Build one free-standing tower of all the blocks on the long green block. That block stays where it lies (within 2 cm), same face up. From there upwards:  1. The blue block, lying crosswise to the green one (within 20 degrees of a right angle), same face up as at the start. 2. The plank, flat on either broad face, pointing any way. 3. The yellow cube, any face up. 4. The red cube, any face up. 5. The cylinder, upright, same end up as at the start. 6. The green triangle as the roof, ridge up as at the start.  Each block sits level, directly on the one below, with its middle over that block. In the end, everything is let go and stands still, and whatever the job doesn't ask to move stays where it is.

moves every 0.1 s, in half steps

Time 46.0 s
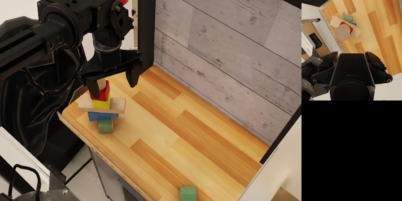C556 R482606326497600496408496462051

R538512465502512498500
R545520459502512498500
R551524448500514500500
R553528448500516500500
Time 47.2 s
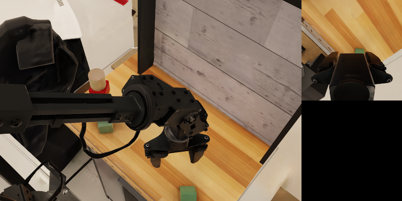C556 R508626302498600498401498487051

R529546460498512502500
R526544468498512502500
R518538475498510502500
R517530479498506500500
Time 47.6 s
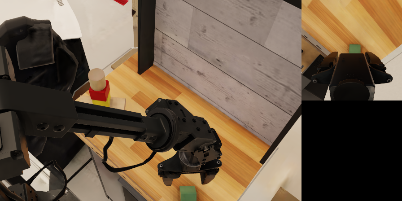C556 R513634297498600498400498495051

R513520483498504500500
R507518487498504500500
R505518490
R501518492498504502500
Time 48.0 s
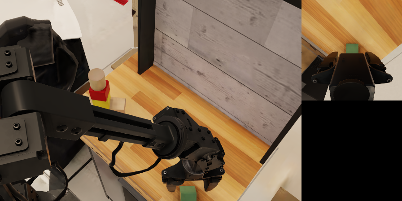C556 R515638296498600498400498497051

R499516492
R501514492500504500500
R501516492
R500512494
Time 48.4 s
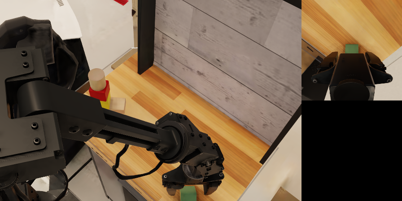C556 R515641295498600498400498498051

R500506496
R502502496
R502500496
R502500496
R502500496
hold
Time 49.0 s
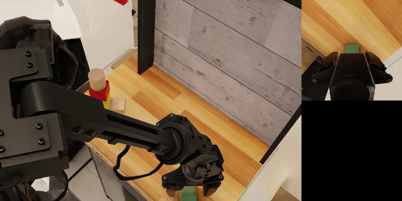C556 R515641295498600498400498499051

hold
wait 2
R500506498
R500512500
R498514500
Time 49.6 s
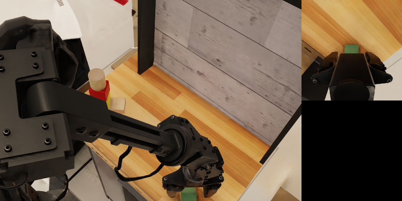C556 R515642294498600498400498499051

R498514500500502500500
R500514500
R498512500
R498512500500500502490
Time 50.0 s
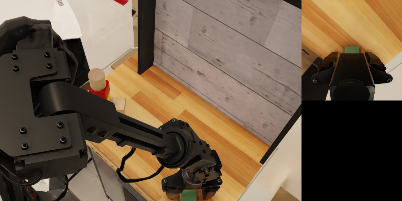C556 R515645294498600497400498500050

R500514502500500502490
R498514502500500500494
R500506500500500500460
R500500502500500500460
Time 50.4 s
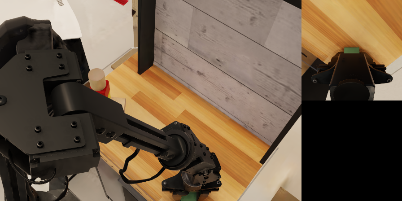C556 R515647294498600497400498500029

R498500502500500500472
R498500502500500500473
R500500502500500500473
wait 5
R498482502
R496462506
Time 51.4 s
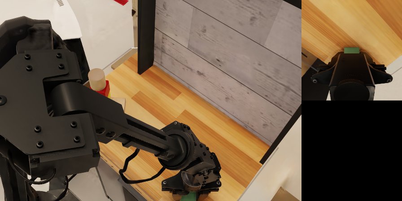C556 R514646294497600497400497501028

R481444519
R474428532
R461418549
R452414555
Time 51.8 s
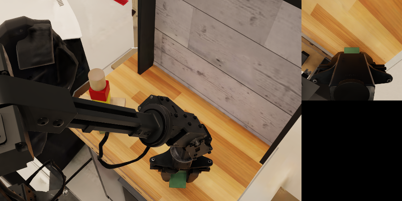C556 R508633300495600496400496503028

R448412564504494496490
R450412566504494494490
R446416566504494494490
R438420566504494496490
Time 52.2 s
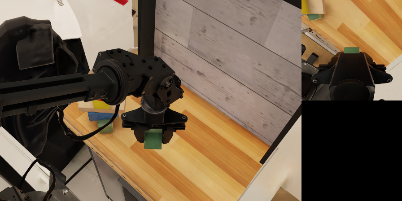C556 R499620310496600496400497504029

R434424567504492498490
R433426569504492498490
R436440561502492498490
R441454552500492500490
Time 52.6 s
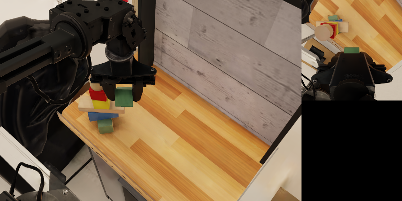C556 R487607323498600497400498503029

R447460548500494502490
R451478543
R455490539
R460500533
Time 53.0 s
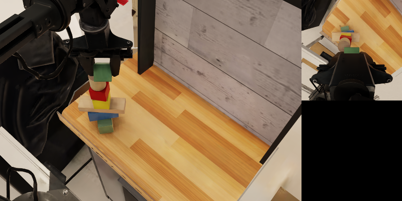C556 R477601332498600498400498502029

R468500528
R479510513
R488516503
R494516498
